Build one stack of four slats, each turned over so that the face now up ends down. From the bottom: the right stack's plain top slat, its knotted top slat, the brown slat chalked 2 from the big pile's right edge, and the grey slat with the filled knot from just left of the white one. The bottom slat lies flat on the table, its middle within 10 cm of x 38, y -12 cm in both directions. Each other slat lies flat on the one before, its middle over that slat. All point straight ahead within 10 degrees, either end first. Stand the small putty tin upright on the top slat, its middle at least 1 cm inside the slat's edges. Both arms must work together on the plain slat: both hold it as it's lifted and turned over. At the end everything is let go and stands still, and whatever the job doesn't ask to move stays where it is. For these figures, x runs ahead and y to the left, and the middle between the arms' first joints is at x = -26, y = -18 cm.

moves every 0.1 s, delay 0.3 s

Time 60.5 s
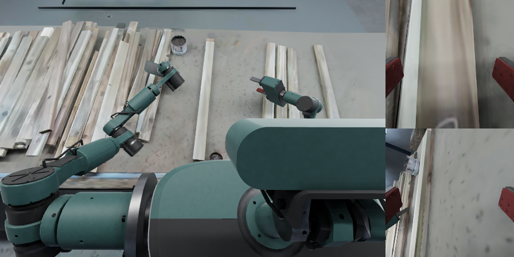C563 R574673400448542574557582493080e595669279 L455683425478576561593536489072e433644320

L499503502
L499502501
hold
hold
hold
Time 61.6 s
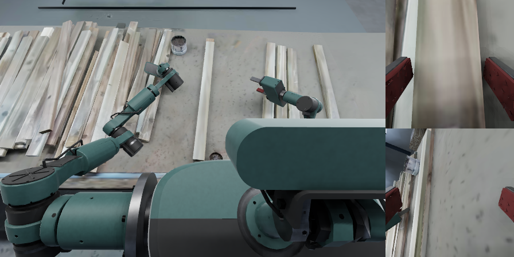C563 R574673400448542574557582493080e595669279 L454686426478576561593536489057e432644320

L500500500500500500460
R498492501 L499487501500499498490
R496484501500500502500 L497474501500498495490
R490480501501500504500e506500503 L497468502501498489490
R484479502502500505500e506501502 L498466503501498483490
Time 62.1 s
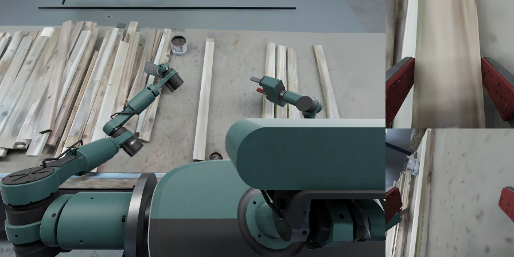C563 R573673400448542574557582493080e595669279 L454685425478577560593535489049e432644320

R483482502502499505500 L498471503501497482490
R483486502502499505500 L499476503502498482490
R482487503502500505500 L501480502501499482490
R481488502501500506500 L501482502501499482490
R480488502501500505500e496498500 L503482501501499482490
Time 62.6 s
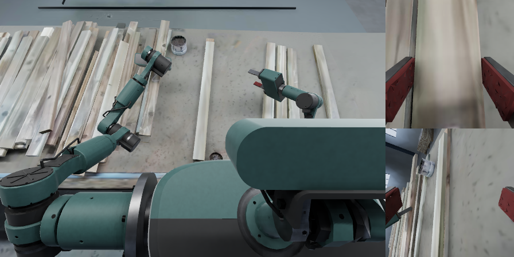C563 R567663401445536575551586496080e595668281 L453670426496580560599509494049e428642321

R480488503502500505500e496498500 L505482500501499481490
R479488503502499505500 L507482500501500481490
R478487502501499504500 L509482500500501482490
R477485503501500504500 L511482499500501482490
R477485503501500504500 L512481499500501482490
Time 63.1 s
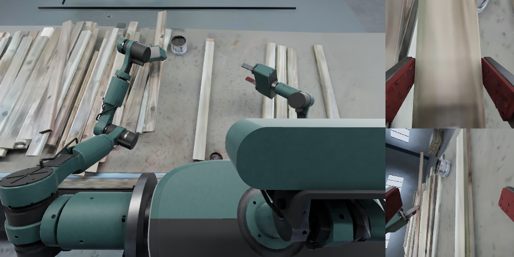C563 R556656402441528576542591499080e591666281 L454660427522575562597474496049e425643320

R476485503502500504500 L513482498500501482490
R475485503502500504500 L513482498500502481490
R475484502501499504500 L515481497499502481490
R475484503501500504500 L515481497499502482490
R474484503501500503500 L517482497499503482490
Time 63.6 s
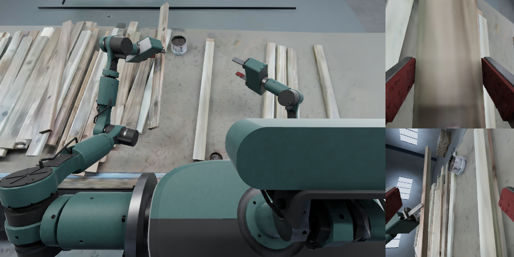C563 R544648404439521576534594501080e584663282 L460651426548563561582443495049e425643320

R473484503501499503500 L517481497499503482490
R474483503501500503500 L518481496500502481490
R474483503501500503500 L518481496500502481490
R473482503501500504500 L519481496499503482490
R473483503501500503500 L520481496499503482490
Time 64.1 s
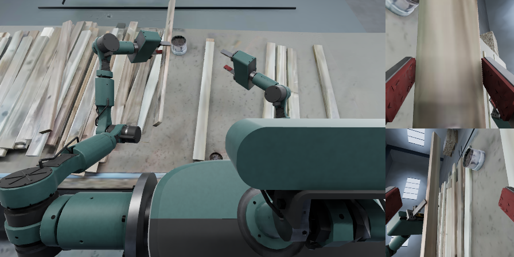C563 R530640406437516576528596503080e577658283 L469641425569544557557418493049e428644319

R472482503501499503500 L521480495499503481490
R473481504501499503500 L521479495499503481490
R474480504501500503500 L522478496499503482490
R485488502e503498507 L513487498500502490490e509499499
R485487502501500502500e504498508 L514486497500502489490
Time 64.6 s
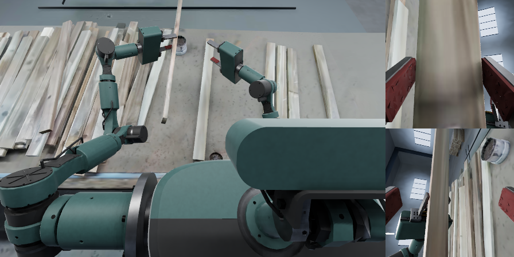C563 R517631407436511576522597505080e571652285 L478632422582520553529405492049e433645317

R478480504502500502500 L524475496499503483490
R474474504501500503500 L529471496499503482490
R480472504 L530470497500502486490
R487474503501499501500e501489514 L529471497500502491490
R494485502e504496509 L517483498500501496490
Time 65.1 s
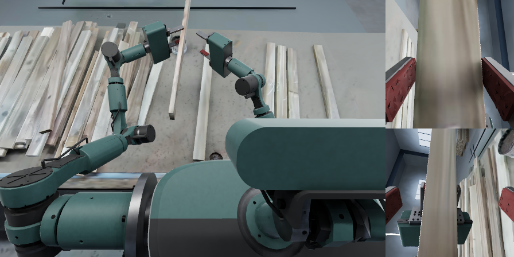C563 R504621410436507576517598506080e569647289 L490620421587494549497400492049e442644316

R499497501 L504495500
hold
hold
hold
hold
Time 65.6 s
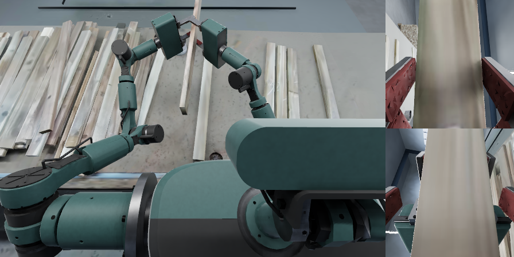C563 R498611410435504576515599508080e567642293 L500611420587484547486401493049e449642316

hold
hold
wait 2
R500500500500500500460
R500500500500500500460
R500500500500500500460
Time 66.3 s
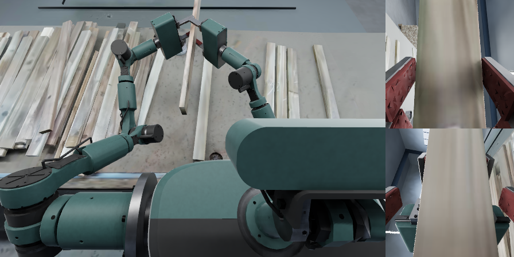C563 R498611410435504576515599508080e567642293 L499611420587484547486401493049e449642316

R500499500500500500460
R500500500500500500460
R500500500500500500460
hold
hold
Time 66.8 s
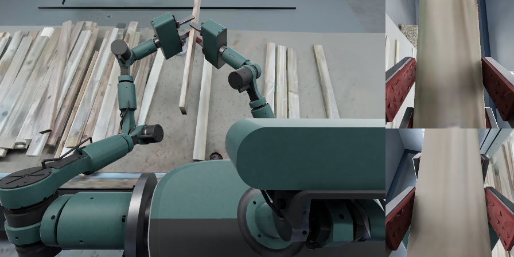C563 R498612410435504576515599507049e567642293 L499611420587484547486401493049e449642316

hold
hold
L500500500500500500532
L500500500500500499532
L500500500500500500524
L500500500500500500505
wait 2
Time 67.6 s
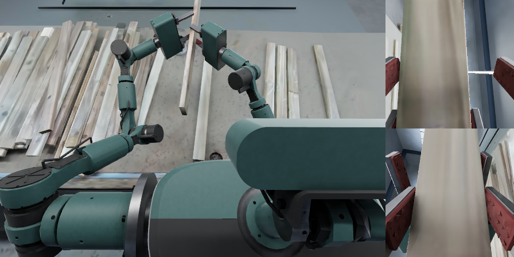C563 R499614410435506576515599506049e567642293 L499610420587483547485401493077e449642316

hold
R504495499 L494496500
R508491499 L489493501
R510490499 L489491501
R510490499 L488491501
R505494500e508503505 L493495501
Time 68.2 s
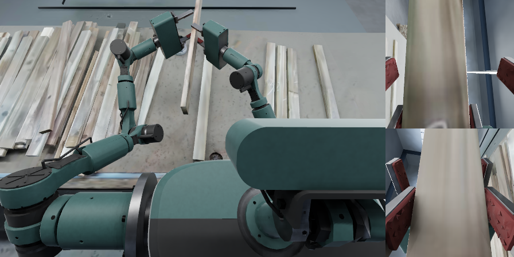C563 R500613411435506576515599506049e567642293 L499610420586483547485401493080e449642316

Re507503504 L499499501
L500500500
hold
hold
hold
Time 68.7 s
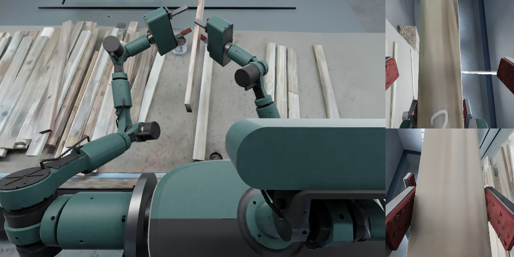C563 R503609410435505576515599506049e570643295 L494606421586483548485401492080e446641318

hold
L501504501500500503500e498499501
L503517503500500509500e494499503
L503534506500500518500e489498505
L500550508500500526500e484496507
L491562510500499533500e480496508
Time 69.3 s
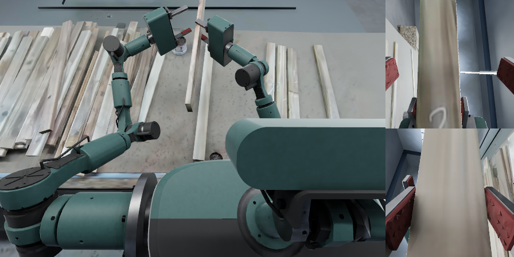C563 R503609411435506576515599506049e570643295 L494608421587486548488401492080e445641318

L479572512500499538500e477494509
L463576512500499542500e475493509
L446573512500499544500e474492508
L432565512501499544500e474491508
L423554510501499543500e475492506
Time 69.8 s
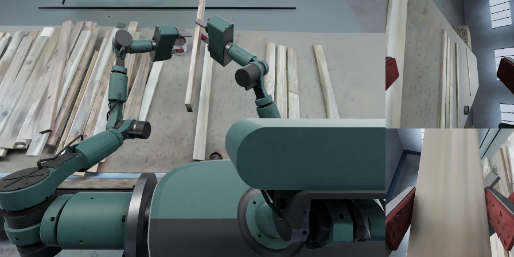C563 R503609410435506576515599506049e570643295 L489640426580537548545411493080e436639322

L419542508500498540500e477492505
L422528507500498536500e480492504
L433516504500499530500e484493503
L449507503500499522500e488495502
L470503502500499513500e493497501
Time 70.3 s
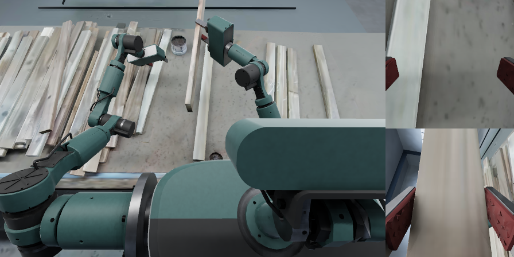C563 R503609410435506576515599506049e570643295 L451670431528582550595471494080e423634325

L489500500500500505500e497499500
hold
hold
hold
hold
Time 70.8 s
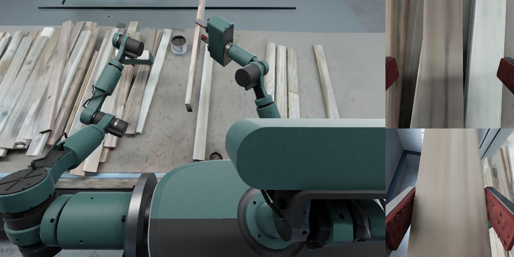C563 R503609410435506576515599506049e570643295 L433674432503587550600499496080e418632326

R497501498e500500499
R487504492500497496490e501499501
R474509485499494490490e502496506
R465515479499492486490e503493508
R462523474499491482490e503492510
R464533472498491478490e504490511
R471543472498493474490e504489512
